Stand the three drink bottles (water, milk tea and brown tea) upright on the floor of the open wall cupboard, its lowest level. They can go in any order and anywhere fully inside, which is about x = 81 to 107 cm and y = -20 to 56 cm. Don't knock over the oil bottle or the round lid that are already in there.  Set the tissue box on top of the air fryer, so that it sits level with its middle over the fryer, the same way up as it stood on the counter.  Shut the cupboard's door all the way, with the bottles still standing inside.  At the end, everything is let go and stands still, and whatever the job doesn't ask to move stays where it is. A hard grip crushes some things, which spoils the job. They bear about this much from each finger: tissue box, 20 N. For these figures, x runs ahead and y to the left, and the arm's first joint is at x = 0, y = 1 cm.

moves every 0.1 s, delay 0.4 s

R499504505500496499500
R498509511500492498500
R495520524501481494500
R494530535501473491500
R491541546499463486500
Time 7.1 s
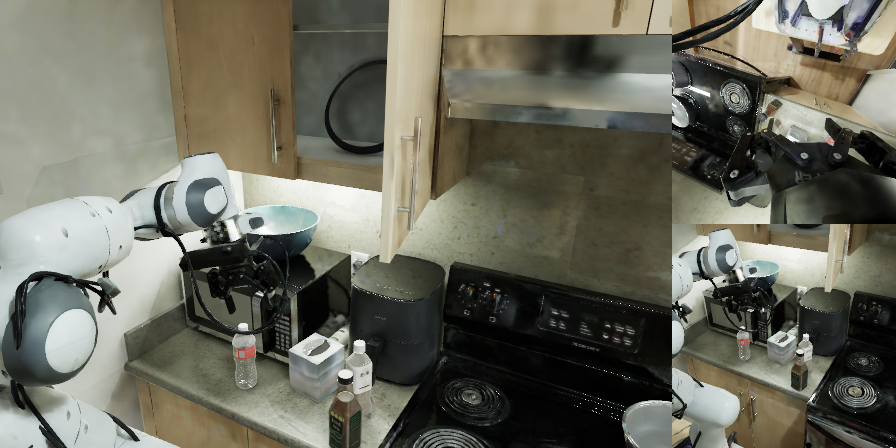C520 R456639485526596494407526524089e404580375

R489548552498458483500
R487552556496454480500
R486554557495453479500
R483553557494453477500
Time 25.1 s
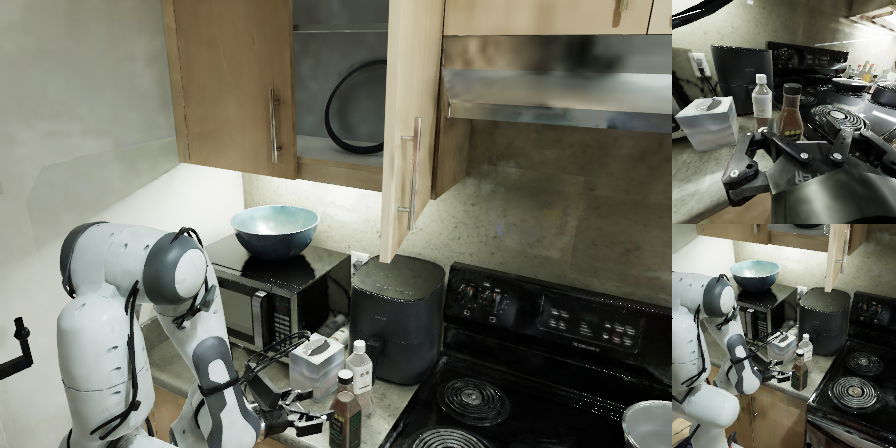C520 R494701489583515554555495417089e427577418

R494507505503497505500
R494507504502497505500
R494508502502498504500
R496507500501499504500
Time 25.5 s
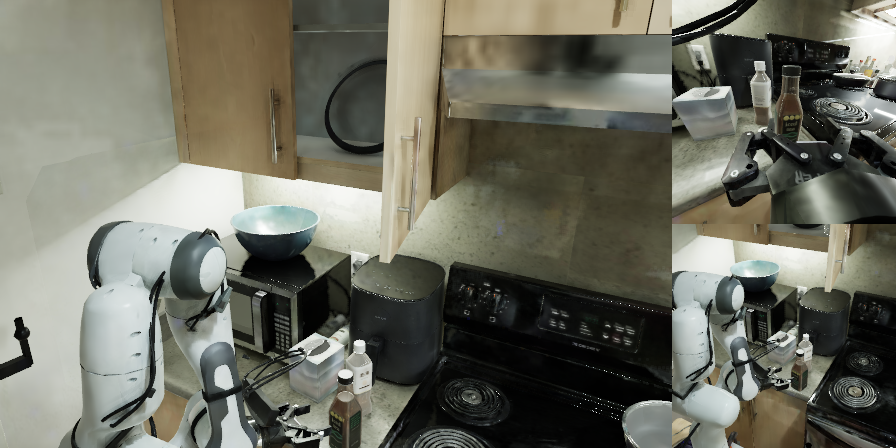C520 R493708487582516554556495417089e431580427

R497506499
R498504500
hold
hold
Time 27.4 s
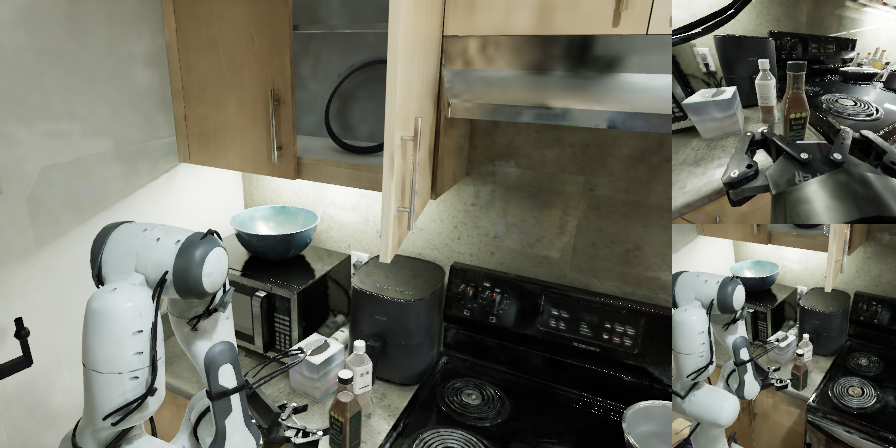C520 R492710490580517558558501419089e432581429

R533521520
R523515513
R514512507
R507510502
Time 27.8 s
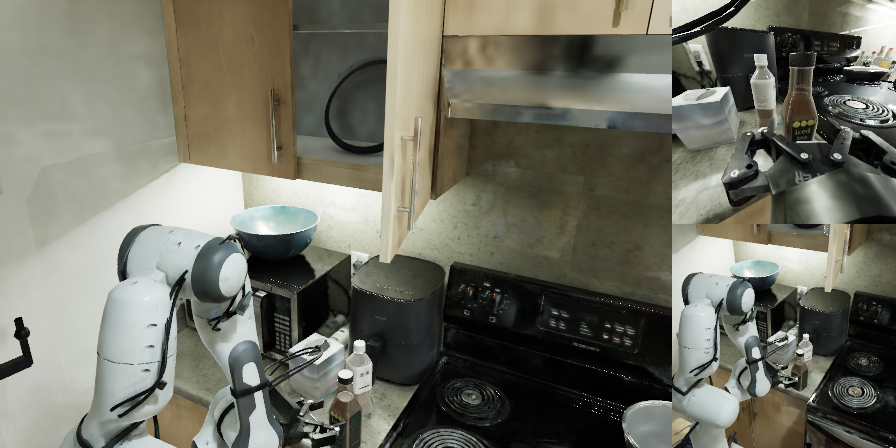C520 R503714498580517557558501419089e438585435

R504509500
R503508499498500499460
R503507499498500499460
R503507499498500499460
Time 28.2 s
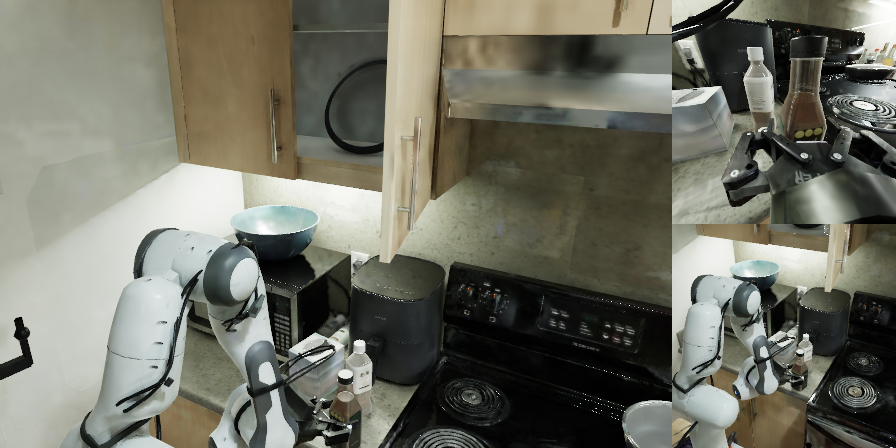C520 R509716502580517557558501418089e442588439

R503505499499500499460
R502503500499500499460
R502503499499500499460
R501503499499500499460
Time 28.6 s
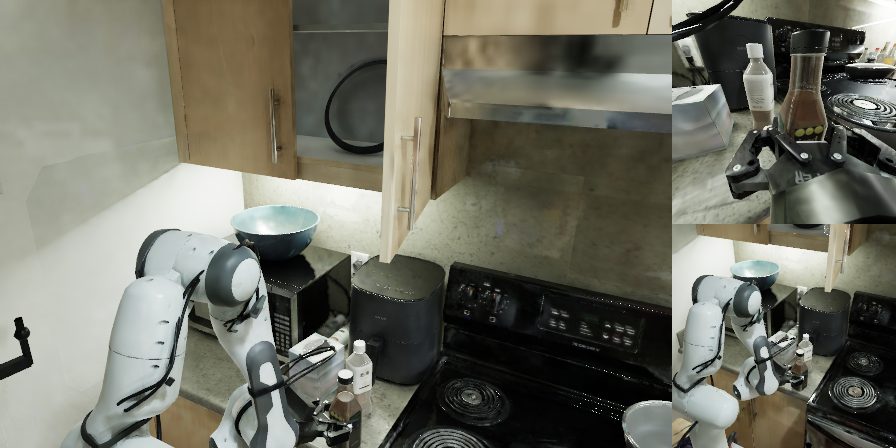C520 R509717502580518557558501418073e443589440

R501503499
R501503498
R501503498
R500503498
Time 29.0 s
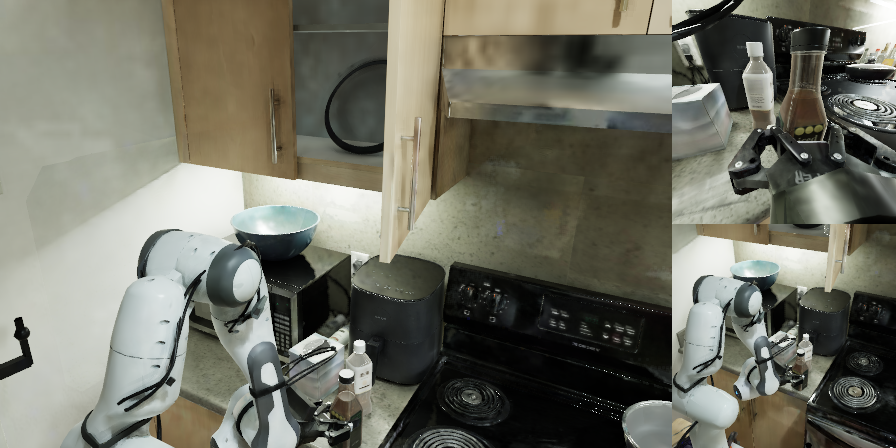C520 R509718502580518557558500418069e443589440

R499494497
R498485496
R495463500499499501490
R493442504498498501490
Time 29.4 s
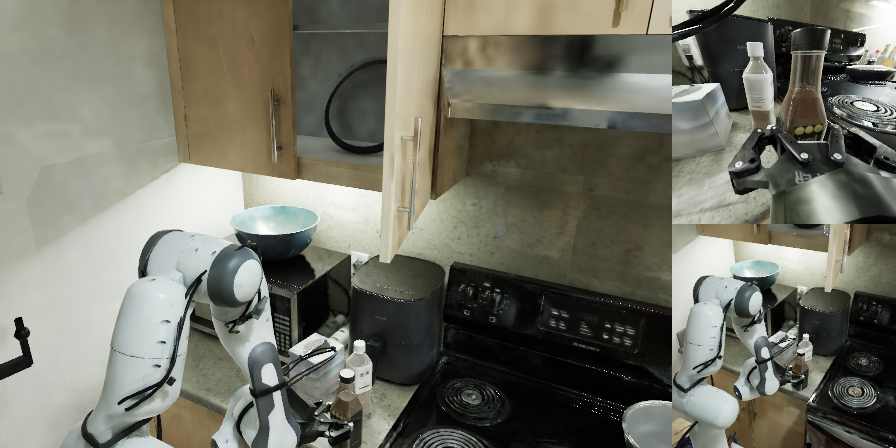C520 R510718502580517557558499419068e443590440

R490418511498498501490
R489395518500497499490
R488382521502497498490
R488378521502498498490
R488380521503498498490
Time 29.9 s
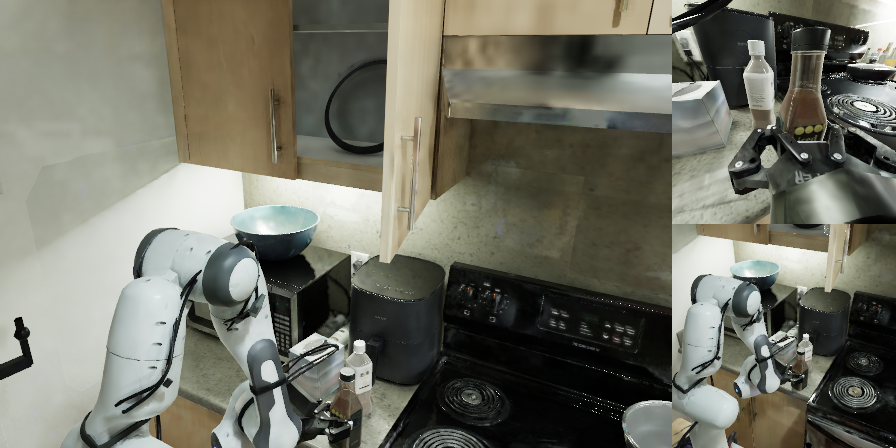C520 R509716503580521557559497419068e441587436

R488383522503498499490
R489387525503499499490
R490390527503499500490
R490392530503499500490
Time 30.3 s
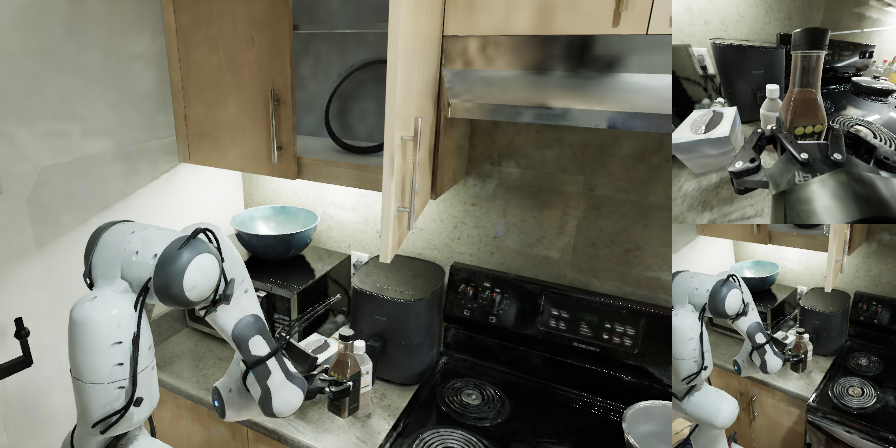C520 R508692511577524559562494421068e430578418

R490394533503498500490
R491395535503498500490e489500475
R491396538504497500490e492500483
R491397540504497501490
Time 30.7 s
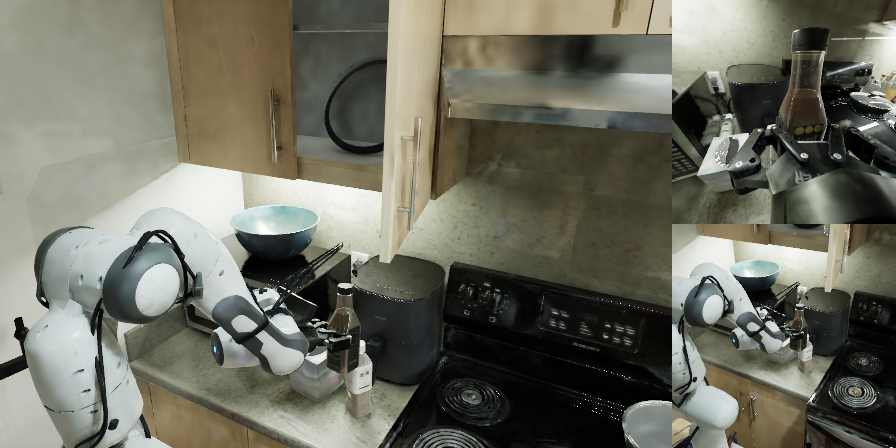C520 R508669517577524559563493422068e422575404

R491398542504496501490
R492399543504496501490
R493400544505496501490
R494403546505496501490
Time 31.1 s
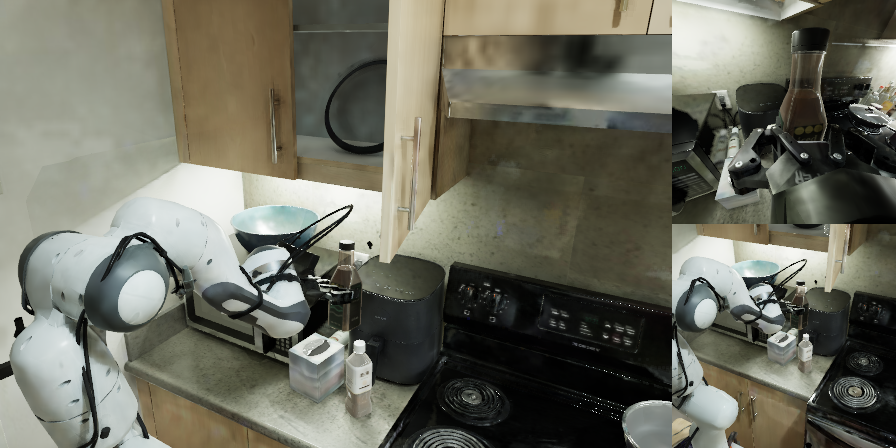C520 R509641528576525559563492423068e419574399

R493404548505495501490
R491404549504494501490
R488402549504493500490
R484400547505491500490
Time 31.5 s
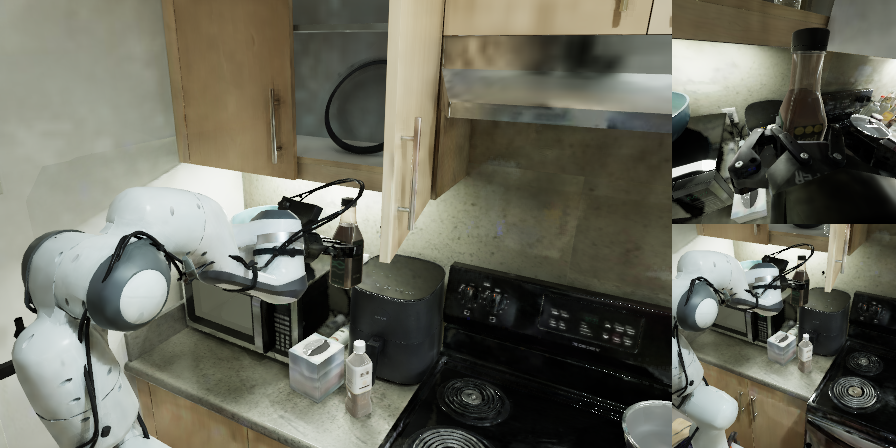C520 R510621537576526560564492423068e420574400

R481399545506489500490
R479397542507488499490
R479396539508486499490
R480397536509485499490
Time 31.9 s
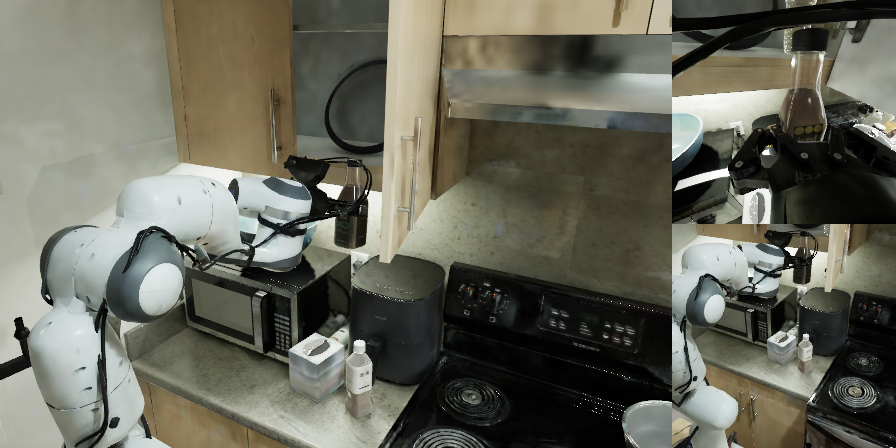C520 R513597549574527562566493425068e424575406

R480399534510485499490
R482413529511487499490
R482426524511489499490
R482445517509492499490
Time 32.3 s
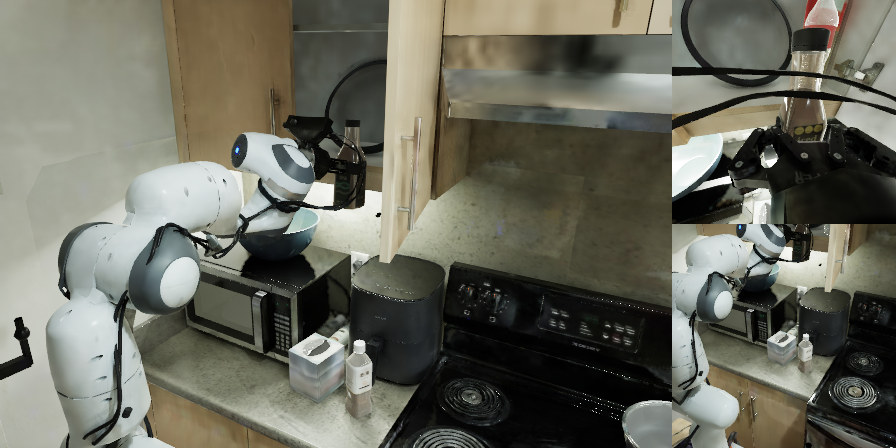C520 R512574560568527569572494431068e427576412

R483458511508494500490
R482465506507495500490
R481468503507496500490
R480468501507496501490
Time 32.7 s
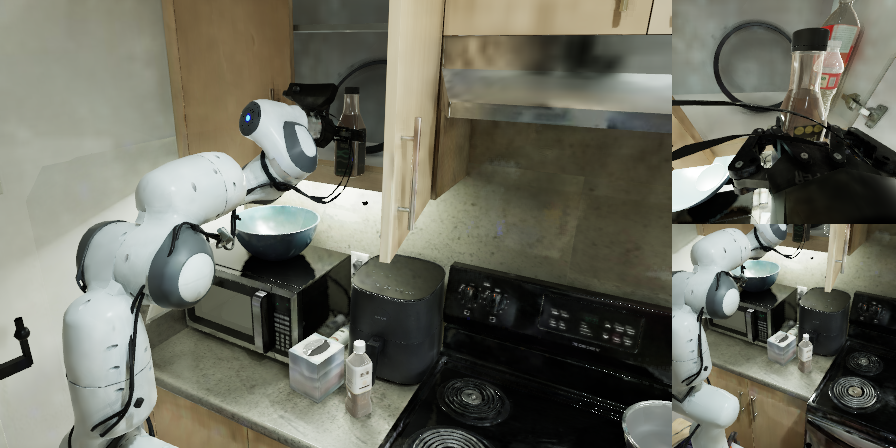C520 R511558566561524575578496438068e430577418

R480468500507496501490
R482472499506497501490
R488482498503498500490
R494492497
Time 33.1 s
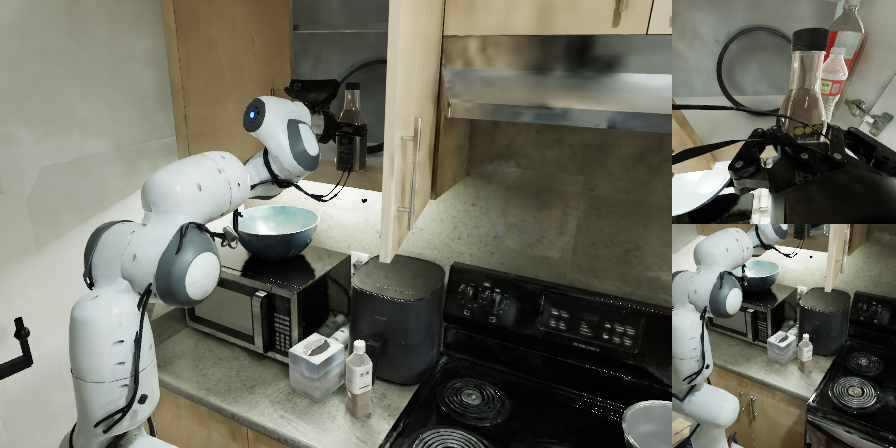C520 R512555569560522577580496439068e431578420

R499500497
R502504497
R501505498
R500505499
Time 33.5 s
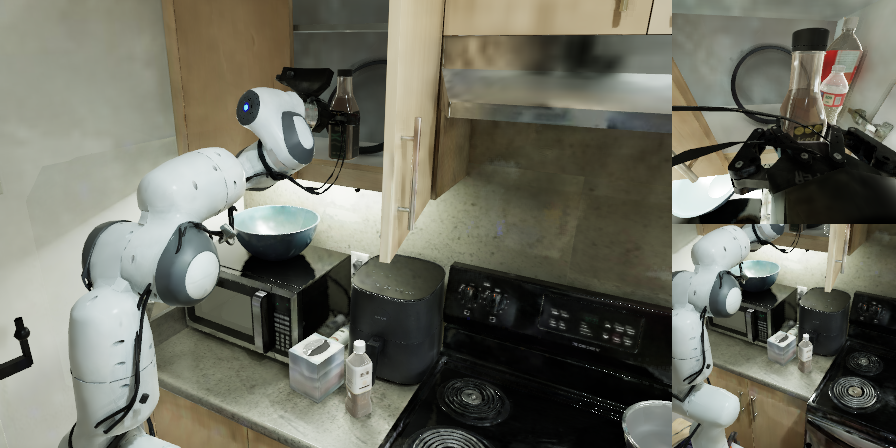C520 R507548570557518580581499442068e431578421

R499504499
R499504499
R499502499
R499501499
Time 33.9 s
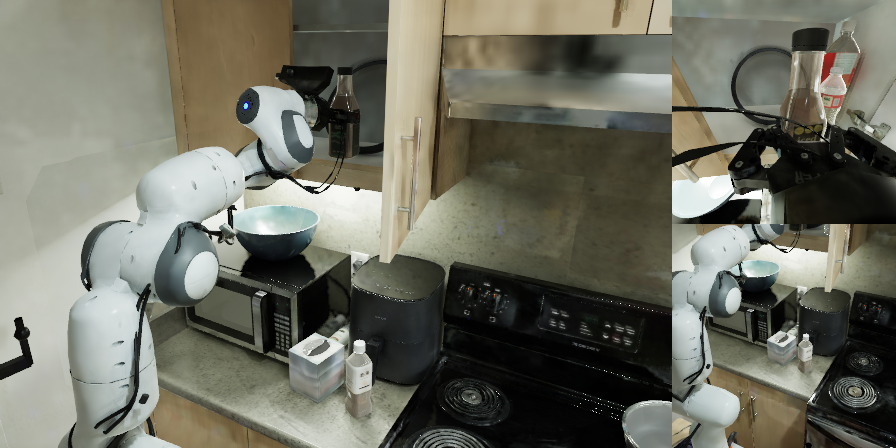C520 R507547569557517580581499442068e431578420

R499500498
R499499498
R499499499
hold
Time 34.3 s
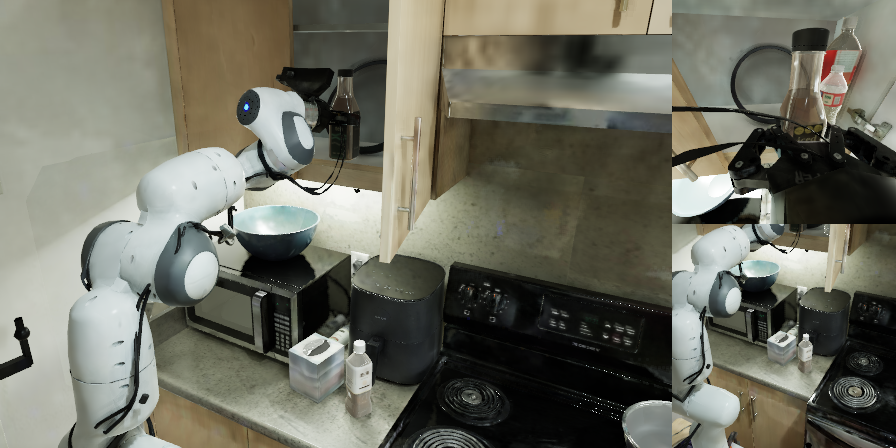C520 R508548569557518580581499442068e431578420

hold
hold
hold
hold
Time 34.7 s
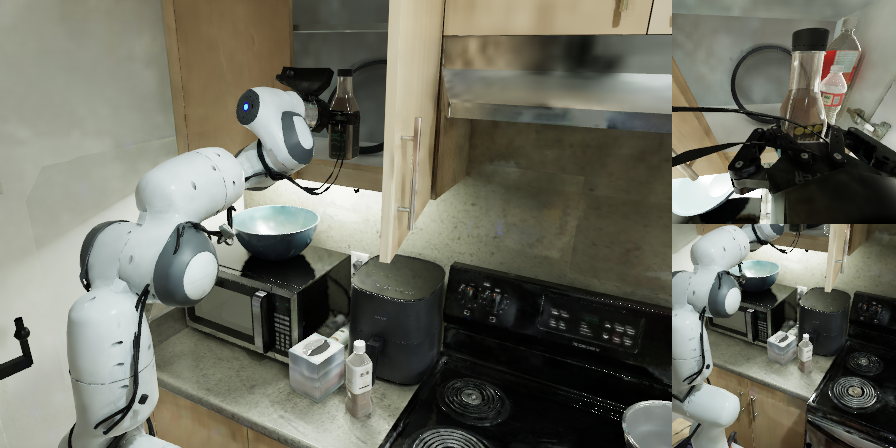C520 R507548569557518580581499442068e431578420

hold
R504501507
R509502514
R519504527
R529504541501501500490
R537503551
R543502558
R540502554
R536501547
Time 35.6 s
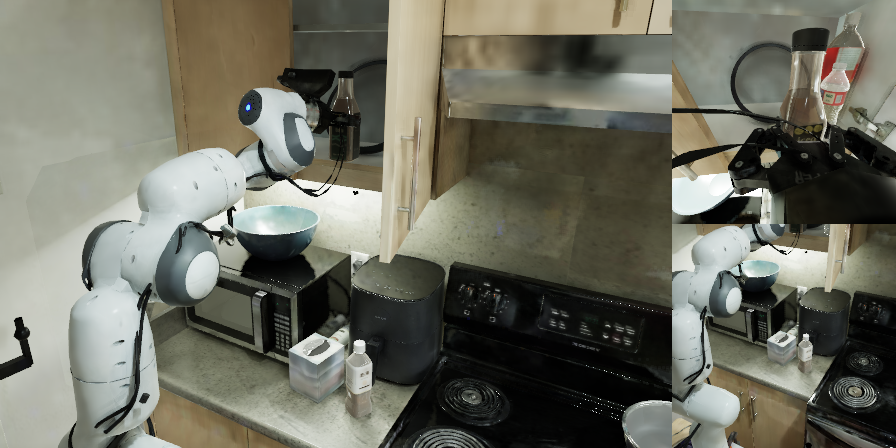C520 R508549571557519580582499443068e432579422

R529501537
R523501529
R519501523
R516505520e522528526
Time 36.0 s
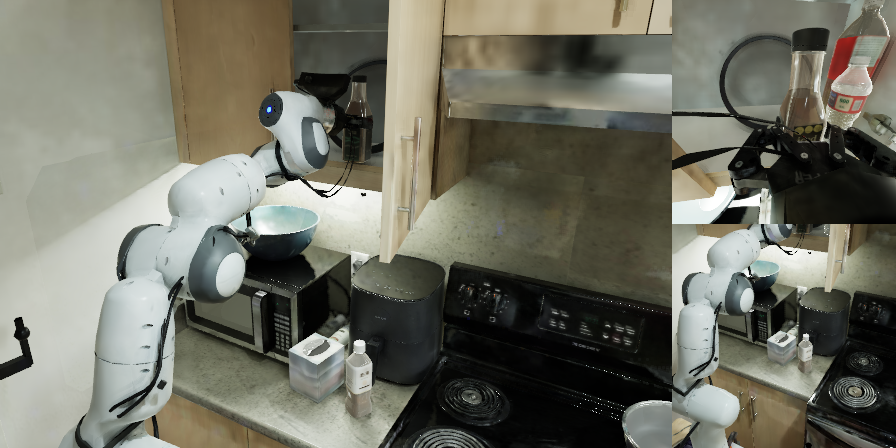C520 R517553583557520580582499442068e439585435

R513505515e519523519
R513505510
R513505506
R512505504500503502490
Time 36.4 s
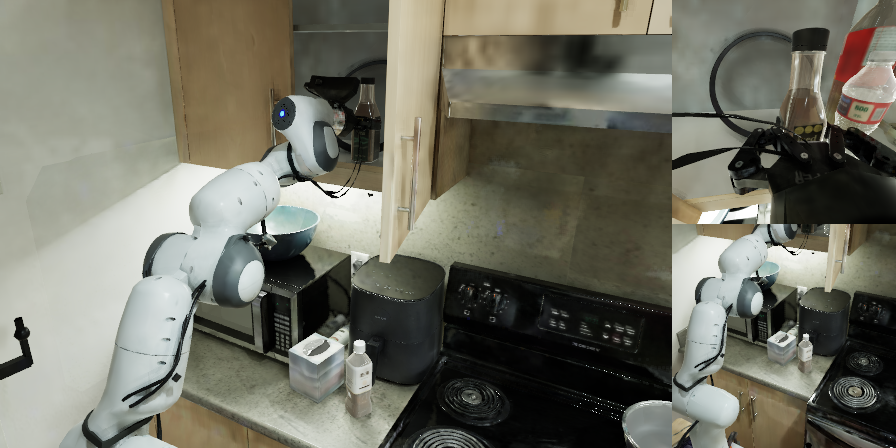C520 R522554590557518580582499442068e444592444

R510505504500503501515
R509505503500503501515
R508505503500502501515
R507505503500502502510
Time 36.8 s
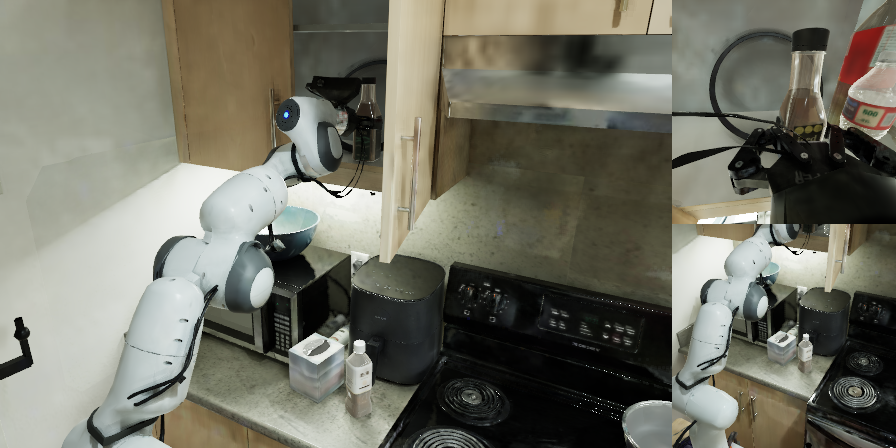C520 R523554593556517581582499443068e447596447

R503506503
R500504502
R498503501
R498502500
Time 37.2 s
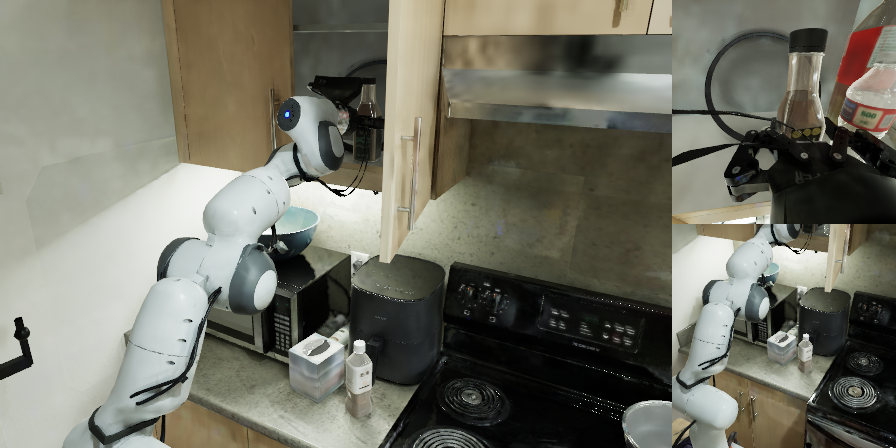C520 R525554593557517580581499442082e448597448

R498501500
R498500499
R498500499
R498500499
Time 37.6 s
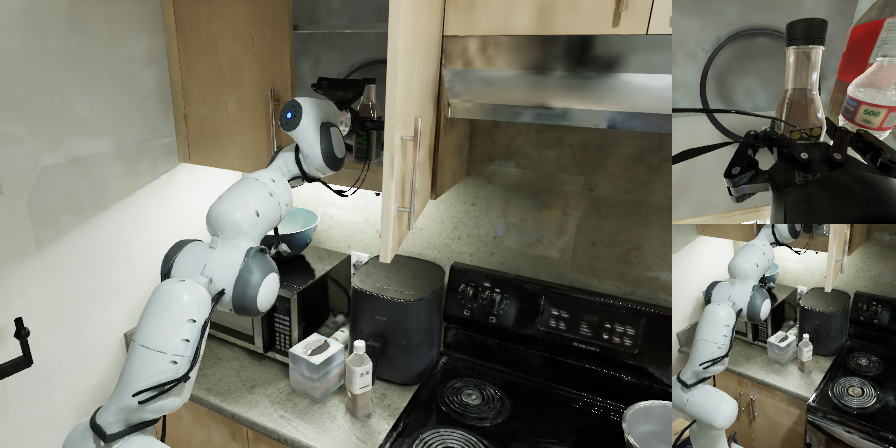C520 R526555593558518580581501441083e449598449

R498500499
R498500499
R498500499
hold
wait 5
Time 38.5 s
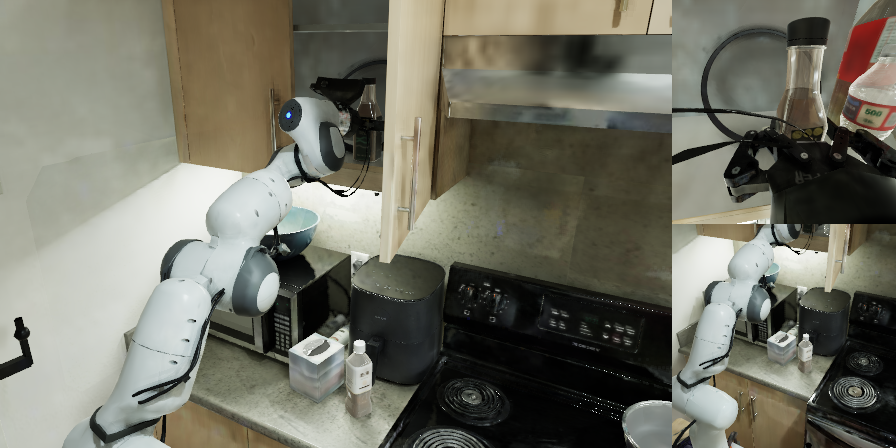C520 R526555594558518580581501441083e449598449

R500502500
hold
hold
hold
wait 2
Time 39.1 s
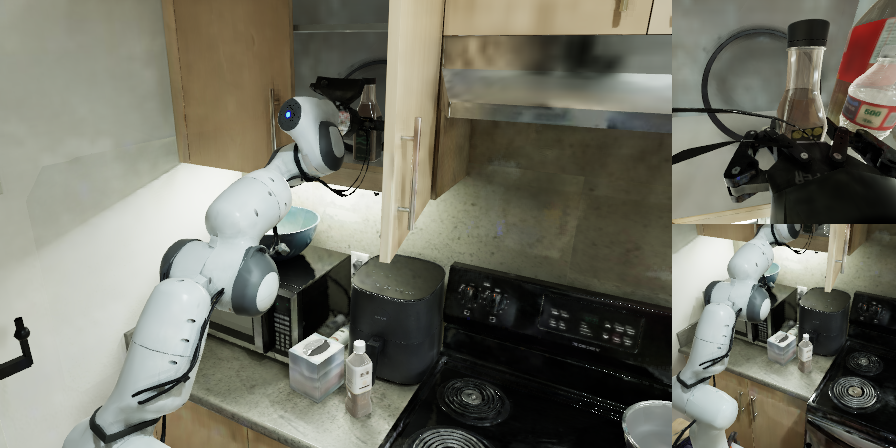C520 R526555593558518580581501441083e449598449

R495499491
R489498483
R479496468
R470494454
R467509447499501499500
R466525444498503499500
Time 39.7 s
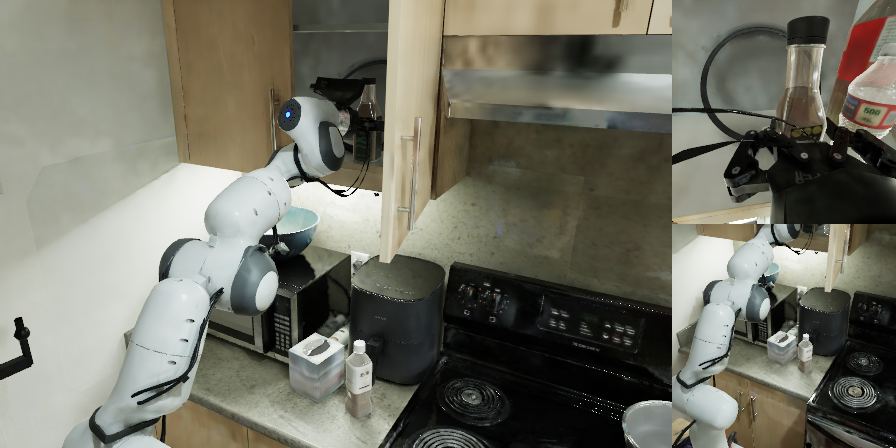C520 R526556593558519579581500441083e448596447

R470550448496504500500
R472567454496504501500
R474579459495504501506
R475582463496503501506
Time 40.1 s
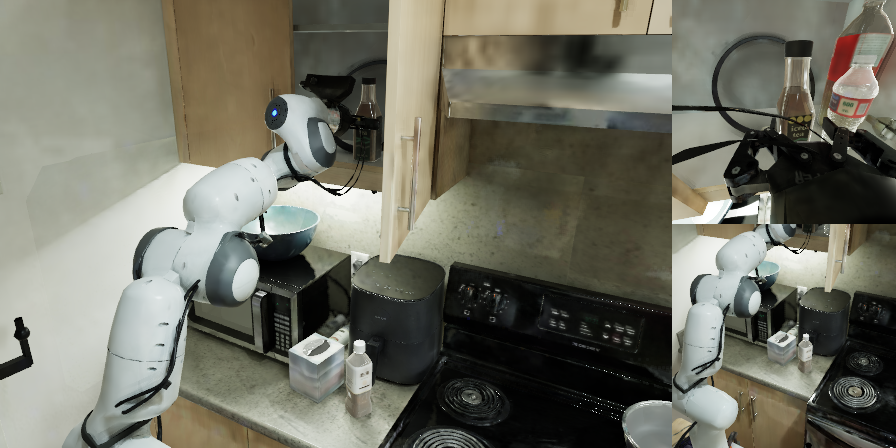C520 R519553583559518578580499440083e441587436

R475582466496502501505
R475580468497502501500
R476580470497501500500
R478579471498502500500
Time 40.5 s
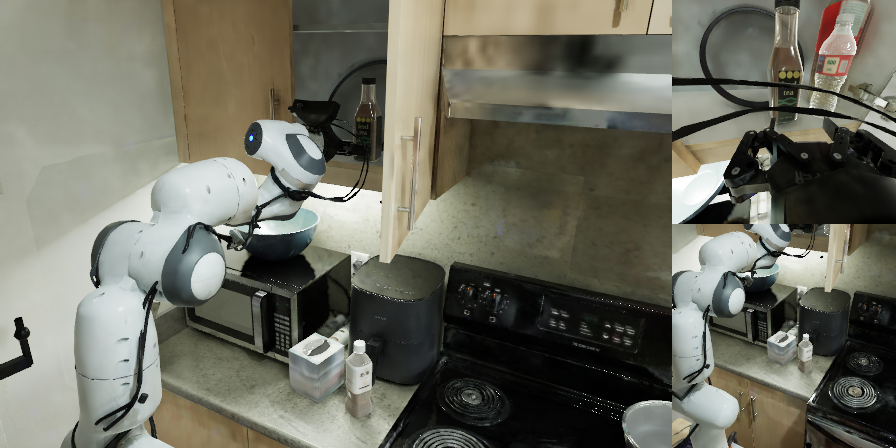C520 R514571570566521572574496433087e432579421

R482579472498502500500
R484579473498503500500
R485579476
R486578478500502499500
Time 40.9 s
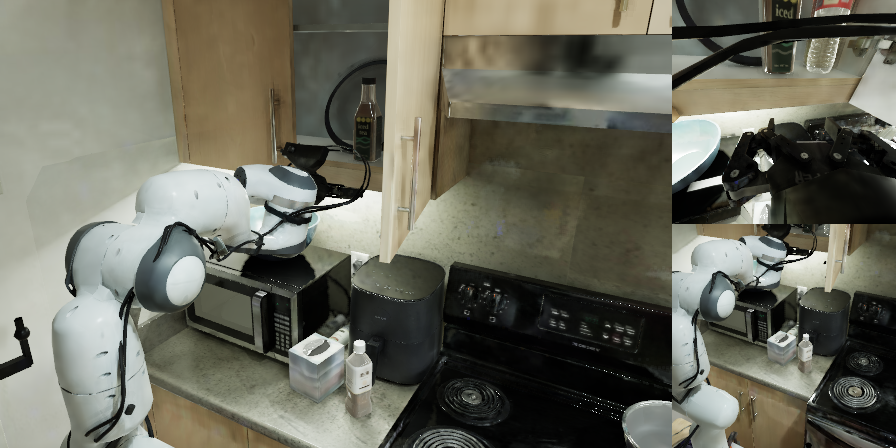C520 R510596560569525568571493430089e428576413

R488578480
R489577480503500499500
R489577480504499499500
R488578480504499499500
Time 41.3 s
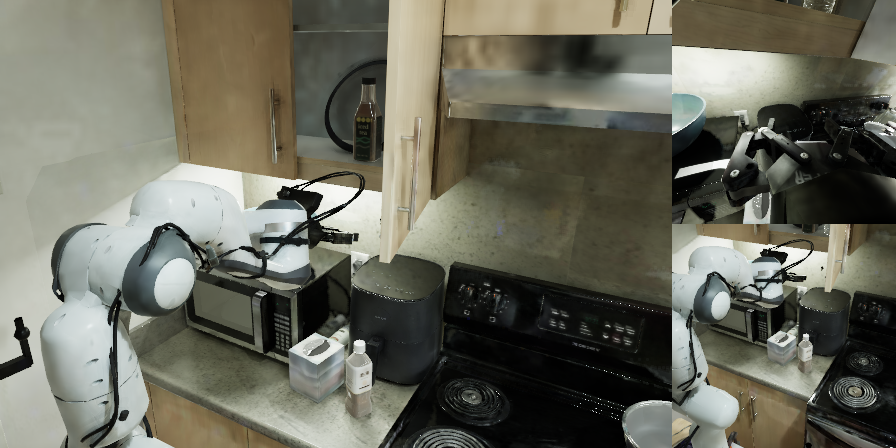C520 R507621551572527564568491427089e425575409

R488580480504499500500
R487581481504499500500
R487582481504499500500
R487582481504499500500
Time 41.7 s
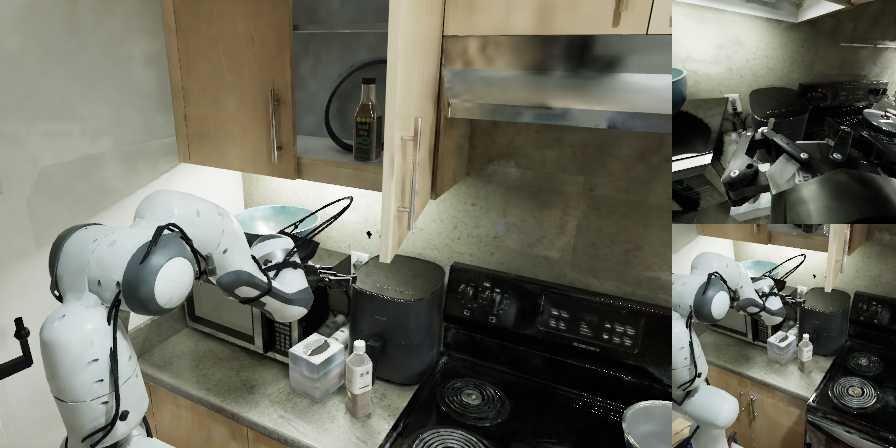C520 R507646541574525563566492425089e425575410

R488583482504499500500
R489584483504498500500
R490584485504498501500
R491583487504497501500
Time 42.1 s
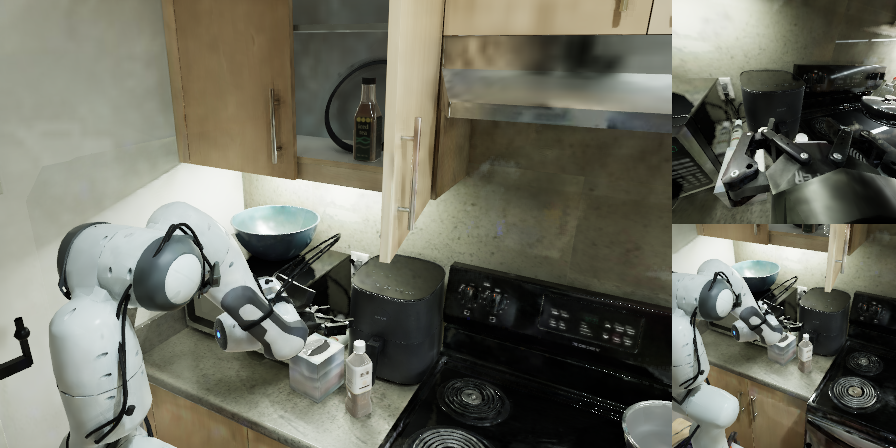C520 R505670531576522561564495423089e427576414

R492570494503497501500
R492557500503497501500
R493537508502497501500
R492521513501497502500
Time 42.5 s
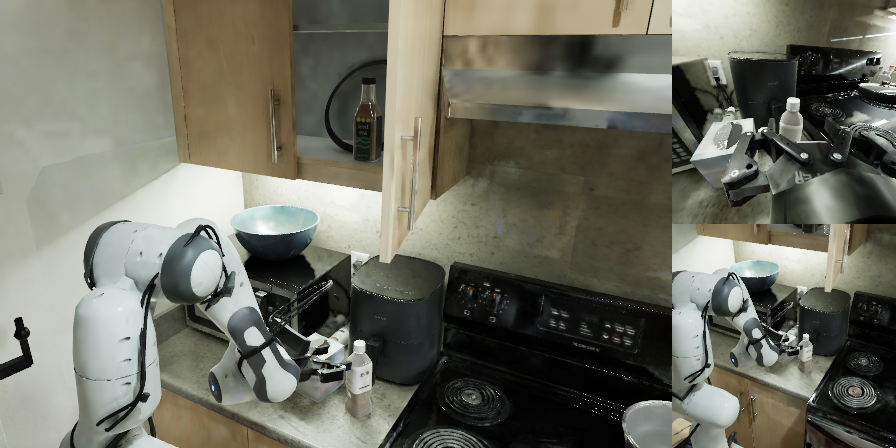C520 R504693521577519561562497422089e432580424

R492511516501496502500
R493505517501496501500
R494504517501497501500
R494505516500497501500
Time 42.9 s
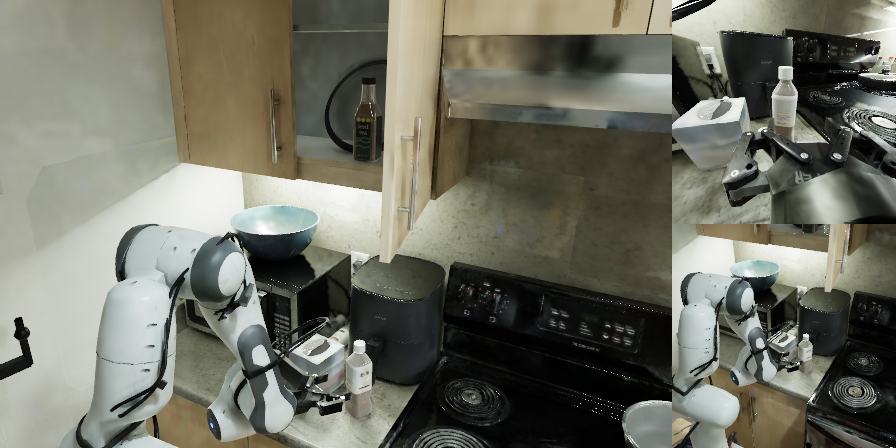C520 R504708515578517561562498421089e437585435

R495506514
R497507509
R500507505
R502505501
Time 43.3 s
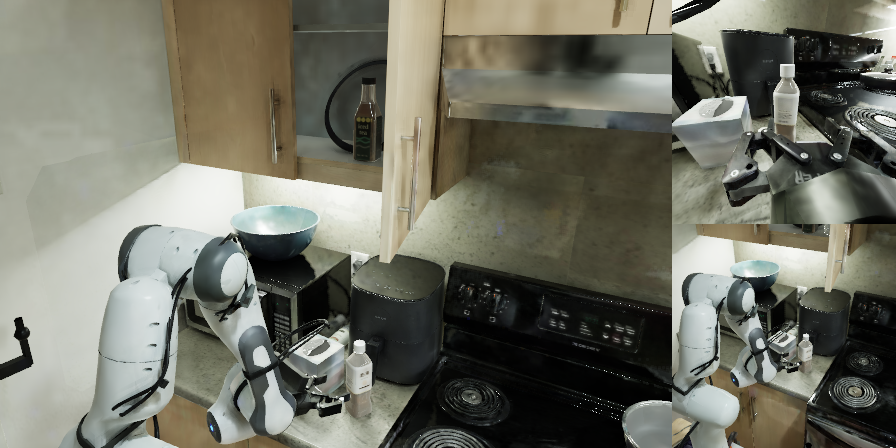C520 R503708517577517562563499422089e438586436

R502503499
R502500498
R501499498
hold
